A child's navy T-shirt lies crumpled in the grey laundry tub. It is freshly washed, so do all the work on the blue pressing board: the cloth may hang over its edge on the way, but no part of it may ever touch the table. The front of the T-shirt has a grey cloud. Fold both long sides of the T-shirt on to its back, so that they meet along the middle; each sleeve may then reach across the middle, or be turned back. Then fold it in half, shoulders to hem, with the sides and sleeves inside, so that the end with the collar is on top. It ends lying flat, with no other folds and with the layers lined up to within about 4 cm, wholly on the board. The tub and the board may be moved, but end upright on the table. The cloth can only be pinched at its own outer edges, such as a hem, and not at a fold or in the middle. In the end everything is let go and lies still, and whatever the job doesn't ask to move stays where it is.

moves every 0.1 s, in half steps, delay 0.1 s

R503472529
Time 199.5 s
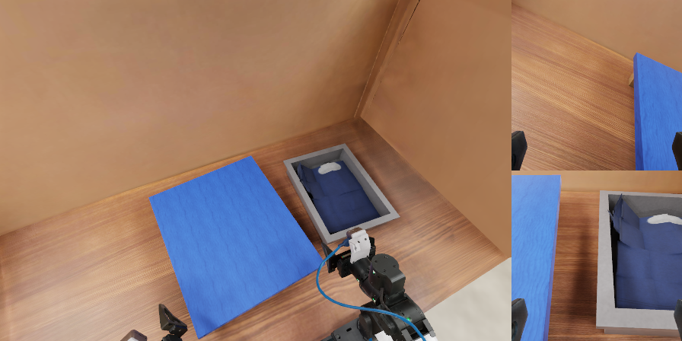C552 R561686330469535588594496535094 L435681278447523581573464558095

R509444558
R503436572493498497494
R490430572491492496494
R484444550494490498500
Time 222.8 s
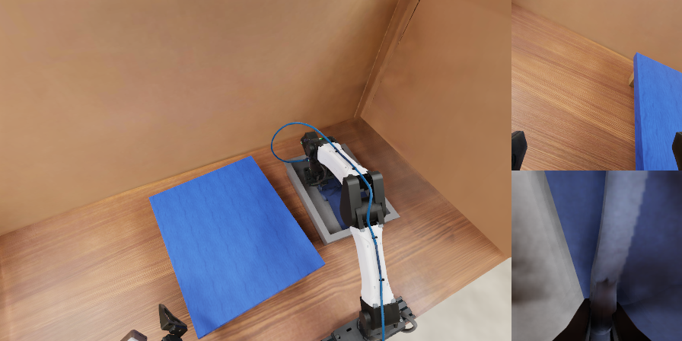C552 R565718397522597510597477504012 L435682278447523581573464558095

hold
hold
hold
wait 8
R502462501
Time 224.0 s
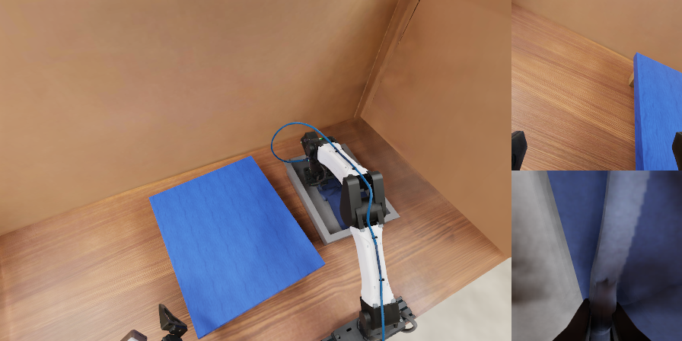C552 R565718398522597510597477504012 L435682278447523581573464558095

R504426500
R507394505511490500490
R510382508523478501490
R515370500529466499490
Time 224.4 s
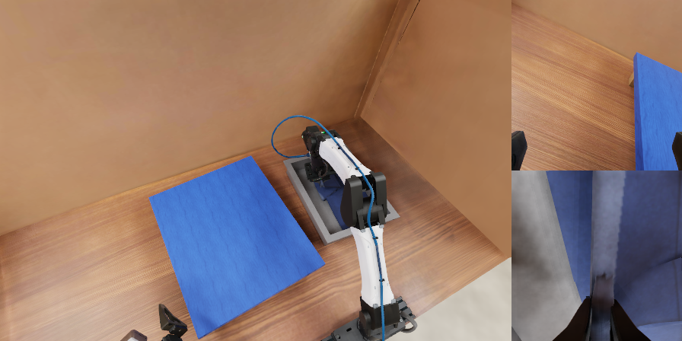C552 R565709398522597512597477506012 L435682278447523581573464558095

R523364492529460497490
R522410489517470496490
R516462487504480495490
R507504488495490496490
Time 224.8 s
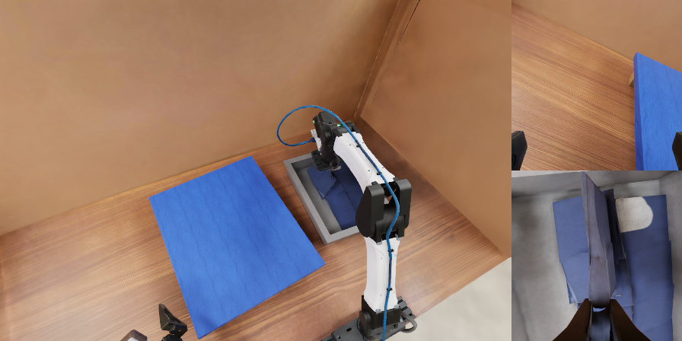C552 R566689399518593531596476516012 L435682278447523581573464558095

R503518486493494497490
R505510489
R504510491
R503504493
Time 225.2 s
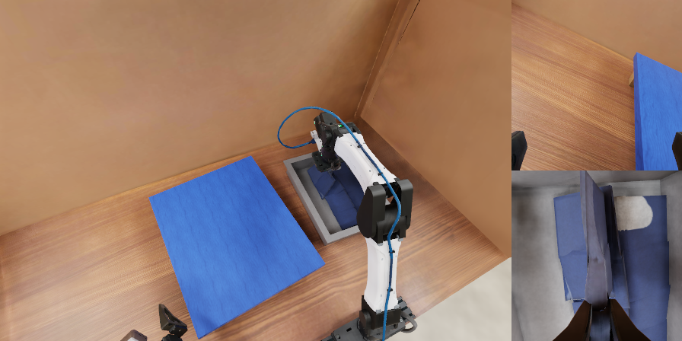C552 R567689398518593531594475521012 L435682278447523581573464558095

R502500496
hold
R501496498
R501496498
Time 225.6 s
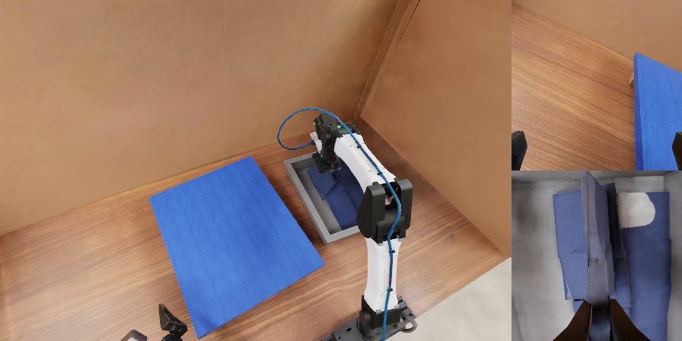C552 R567690398519594530594475522012 L435682278447523581573464558095

R500496500
R499492502
R499492502
R499494502
R499494502
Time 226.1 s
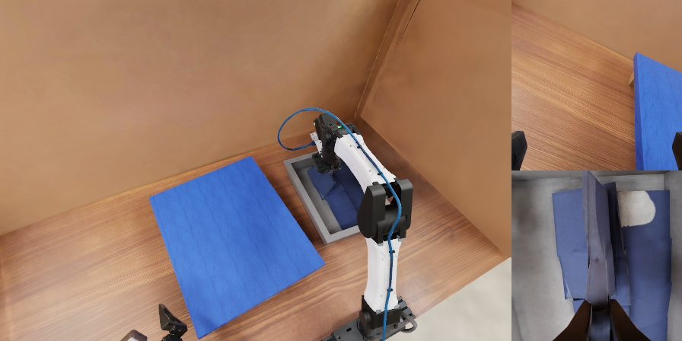C552 R567690397519594529594475522012 L435682278447523581573464558095

hold
hold
hold
hold
R506470500508490501490
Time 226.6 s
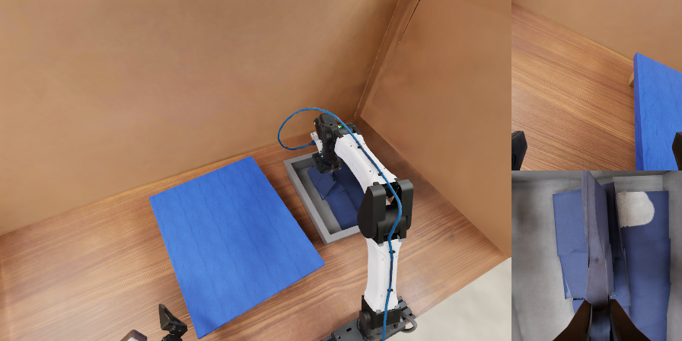C552 R567690397519594530594475521012 L435682278447523581573464558095

R511440500517480501490
R513428495518474499490
R512420492519470497490 L500500500494498498500
R510430491515466495490 L500500500490496494500
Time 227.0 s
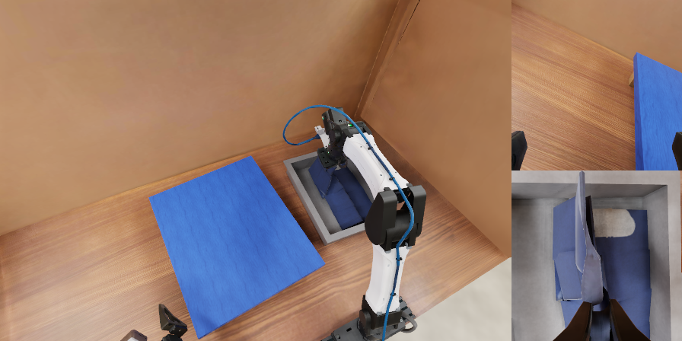C552 R570679398516590541593472525012 L435682278447524581573464558095

R508446490510468496490 L498500499488496493500
R509444493512466496490 L498486499495496496500
R507440494514464497490 L500478500
R505446493514466497490 L502478501504498500500
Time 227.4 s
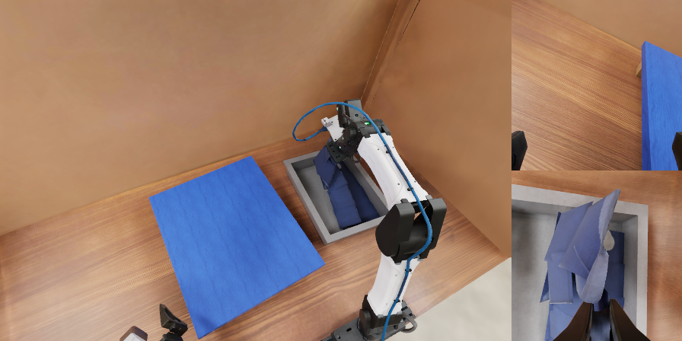C552 R572666398510584553588468534012 L435684278447531579571466561095

R505440493516466492490 L504474506506500507493
R504438495518466483490 L509470510507502514493
R502456496513472484490 L507470509507502514500
R503452497515474478490 L508472512501502518490
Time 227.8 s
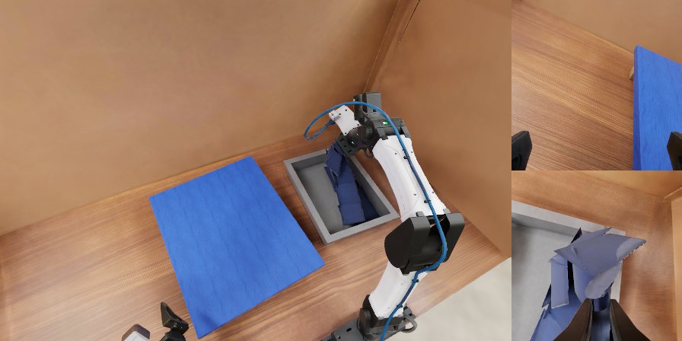C552 R575653397505577564581460542012 L437681279448527581574467559088

R507444499520474473490 L510468517500504522490
R507462499514480477490 L509478515497502518495
R510454496515480474490 L507478516494500519490
R514448497518478471490 L509468519493500523490
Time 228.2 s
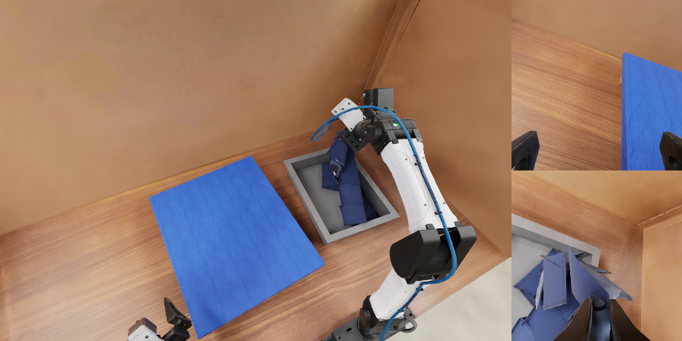C552 R576642397505568573572446545012 L439678283449521583578472555076

R512466498514482477490 L507472514492500519495
R512458496515482474490 L507464514494498519490
R511450500518480471490 L509452519497500523490
R508466501512484475490 L508458516499500519495
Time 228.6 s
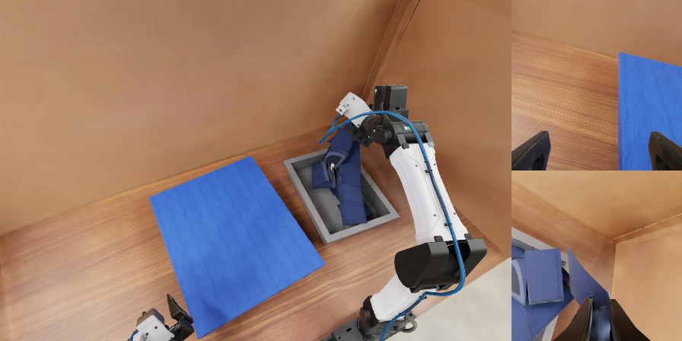C552 R578632397506557582561433542012 L442676286450521584582481554062

R509460499515482474490 L507460516496498520490
R508450501518478471490 L511454520495500522490
R506466502514482477490 L508458516497500518495
R502458501515482474490 L510458517496500520494
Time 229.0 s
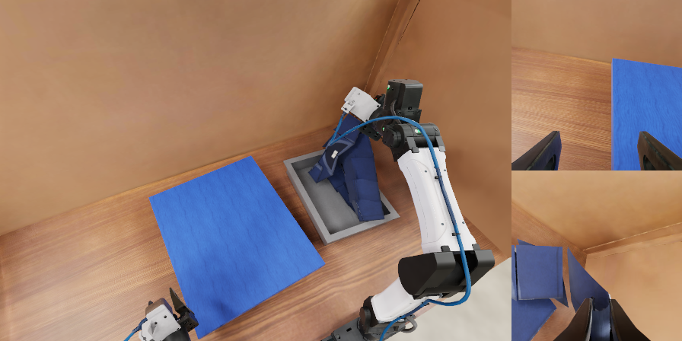C552 R580623397506547588550422538012 L444672289450519585584489552050

R501446503518480471490 L514456519497502523494
R500462504512484475490 L513460516497502518500
R499448502517486470490 L514460514496500520500
R497426503523488466490 L518458518496502520500
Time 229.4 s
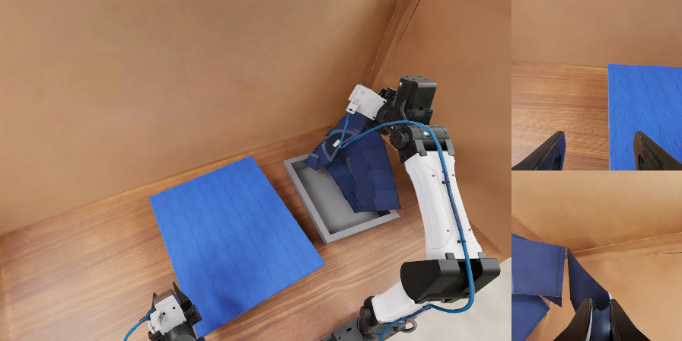C552 R582614396505537593535412533012 L447668292450517585586499550045

R497434501520490472490 L515462515498502516500
R500422500524492469490 L515462515497500518500
R500416500525492465490 L519458517497502523500
R501432503520494472490 L515462515499502519500
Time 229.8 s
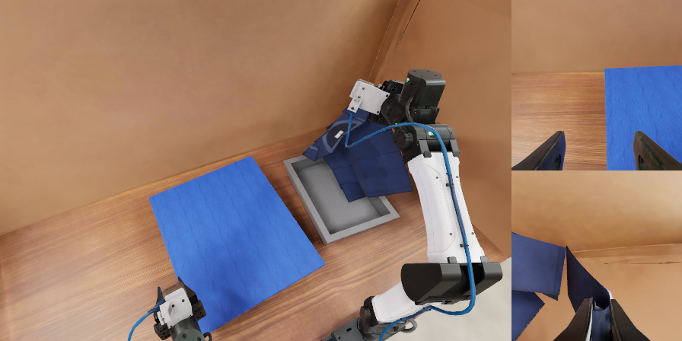C552 R582606396505528596522406526012 L450666294451515586587507548045

R501428503522494468490 L516462513496502520500
R501424503523494464490 L521458517495502522500
R500438504518494471490 L517460516499502517500
R485438500519492469490 L518462514499502519500
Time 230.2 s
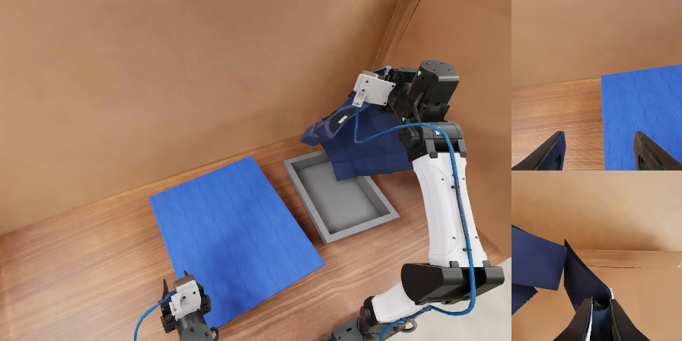C552 R582592395505512599505401512012 L454662298453513587588518545045

R472440499518490466490 L523464514495502522500
R473450502516490472490 L521466513497502518500
R455452494514488476490 L521466511497502518500
R433460490511484479490 L522466509499502519500
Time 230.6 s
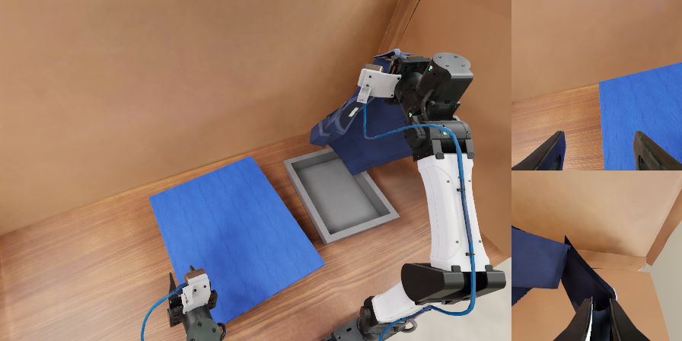C552 R582583394504502600491400502011 L457660300454511588587527542045

R420454484512482477490 L528462511498504521500
R421446476514482477490 L526466511495504522500
R423448473514484477490 L526466511495504522500
R420454474513484479490 L526466511498504521500
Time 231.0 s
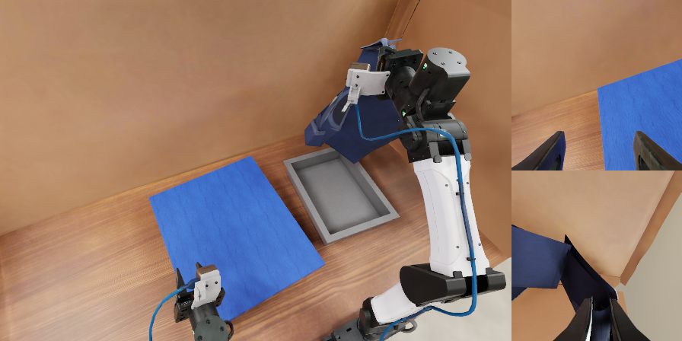C552 R570575390494495600481402494011 L461657301456510589585537538045

R440468482509490482490 L520468508499502517500
R442470483509492482490 L520470508498502516500
R437472480509492482490 L523470507498502516500
R423468477510490480490 L529466510497504518500
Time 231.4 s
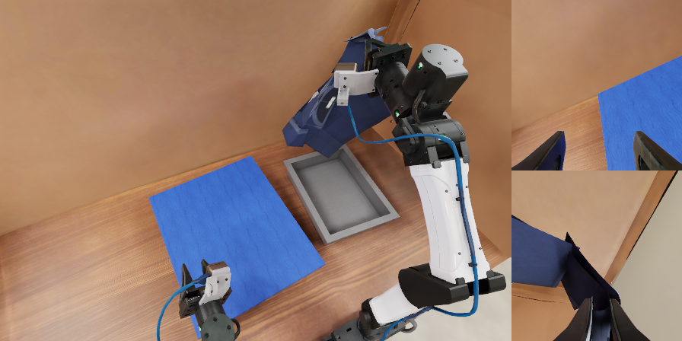C552 R559569385485490598474405486011 L465656303457508590582546535045

R443478487507494483490 L521470507498502514500
R441488491505492487490 L521472507498502514500
R430502497499490491490 L524474505498502514500
R412508492499486493490 L528468505499504517500
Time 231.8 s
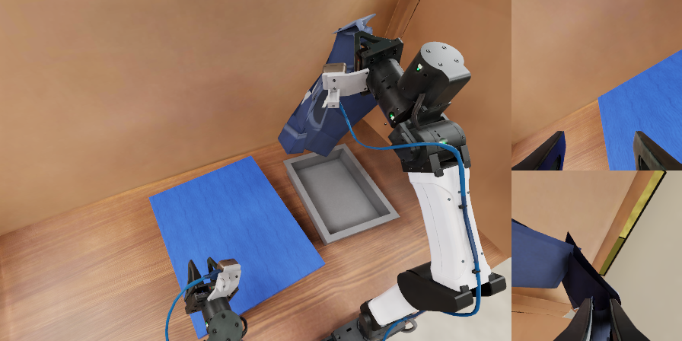C552 R549562378477485596469407478011 L469655304459508591578554531045

R431506500498490495490 L522470505501502513500
R431510500497492497490 L520474504498502514500
R424512497499490497490 L524474505498502514500
R412516494497488497490 L528472505498504514500
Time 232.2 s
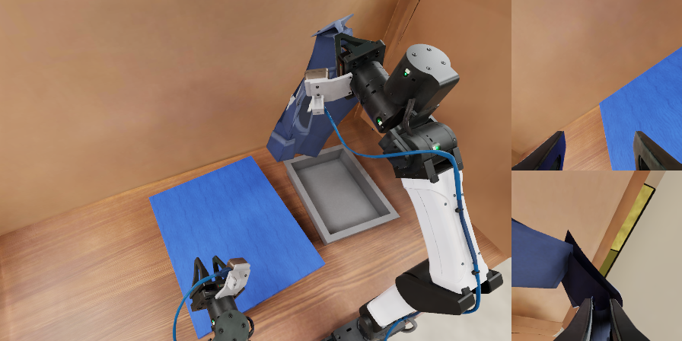C552 R539561373469484594470408474011 L472653305461507592575561528045

R428520503497490497490 L523474503499502513500
R435522506495492496490 L518474503500502511500
R439520507495494496490 L516476502501500509500
R436520508495494496490 L518476503501502509500
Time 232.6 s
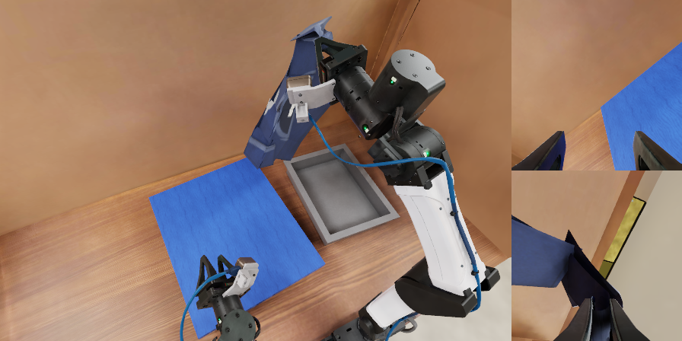C552 R530560369463483591472408472011 L475652305462506592571566525045

R444520510495494496490 L516478502501502507500
R452520511497496497490 L514476503
R458518513 L512476503503500503500
R458518513497498497490 L512478503
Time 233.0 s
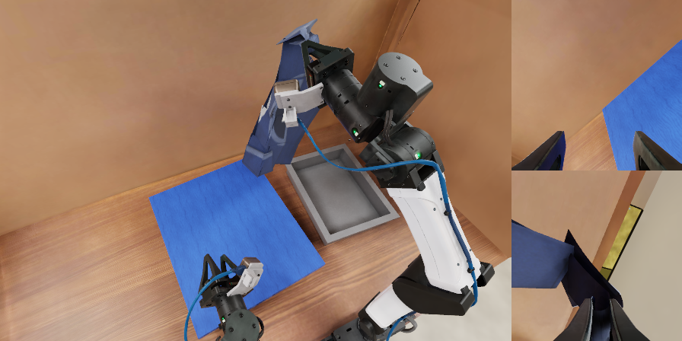C552 R523560367459483590474408471011 L477652305463506593568570523045

R459522516495498496490 L512478503501500503500
R457522515495496496490 L512480503
R459520516495496496490 L510478502501502503500
R464518513 L508482501
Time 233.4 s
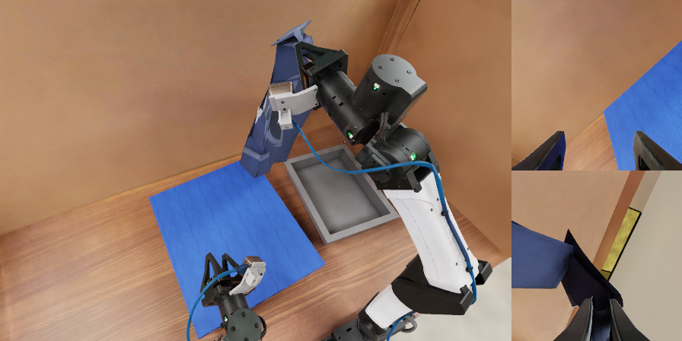C552 R521561366457483589474408470011 L478651306463505593567571523045

R468518515 L508484501
R472518516 L508484501
R473518517 L508484501
R473520519 L506488502
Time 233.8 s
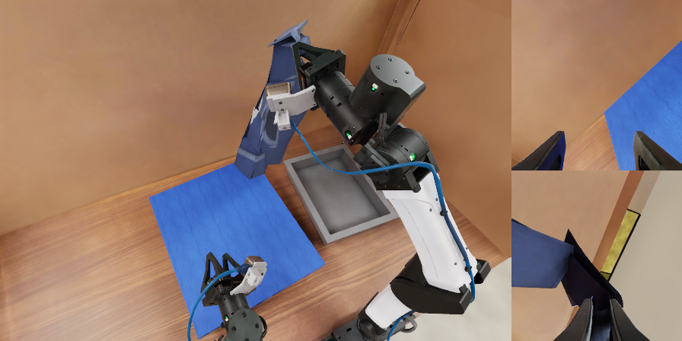C552 R520560365457483589474408470011 L479650306464505593566571522045

R473520519 L502494501
R477520519
R487512510
hold
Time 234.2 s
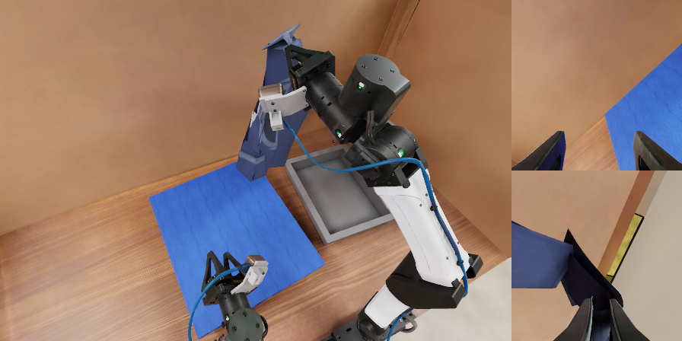C552 R516563367456486589473408472011 L479649306464504593566571522045

R502496496
R503496497
R503496497
R503496497
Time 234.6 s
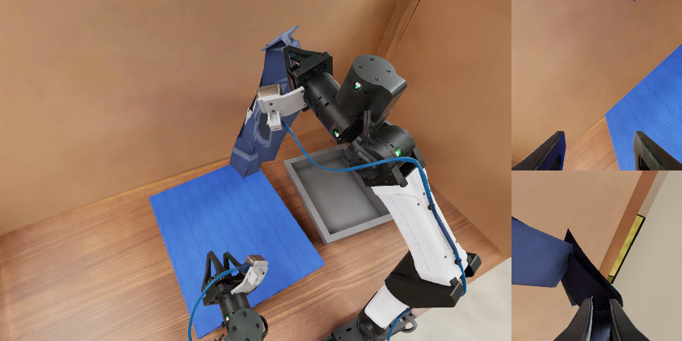C552 R516563368456486589472408472011 L479649306464504593566571523045

R503496497
R502496496
R503496497
R503496499
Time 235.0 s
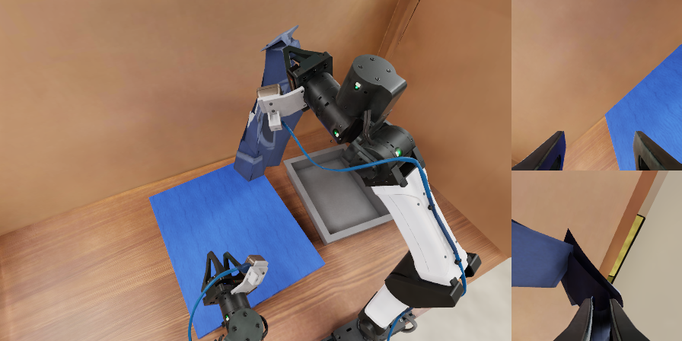C552 R516563368456486589472408472011 L479649306464504593566571523045

R501496498
R501496498
hold
hold
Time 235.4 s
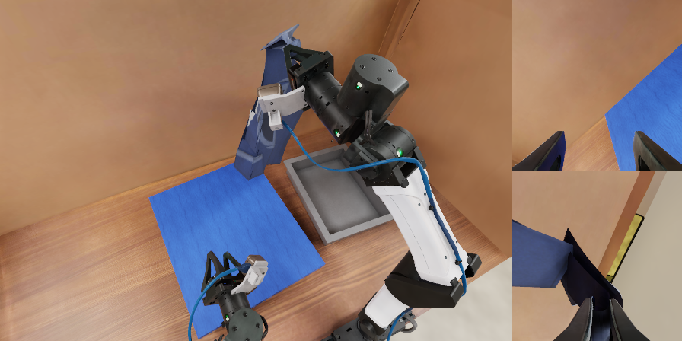C552 R516563367456486589473408472011 L479649306464504593566571523045

hold
hold
hold
hold
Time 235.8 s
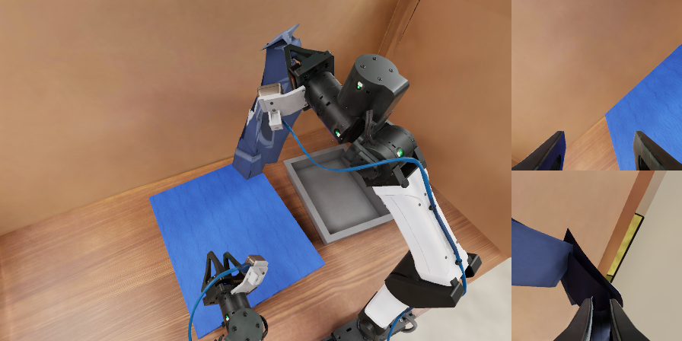C552 R516563367456485589473408472011 L479649306464504593566571523045

hold
hold
hold
hold
